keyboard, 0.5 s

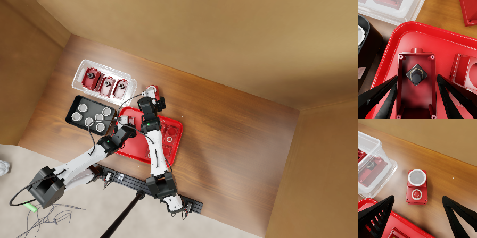R -154 827 205, -11 71 69, 99 1 15, 93. L -309 908 55, -1 87 50, 100 0 1, 73. Camera 944, 0 99 11, 100 0 0

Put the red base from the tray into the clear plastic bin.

R> w1 L> d1 r3 w1 l1 x47
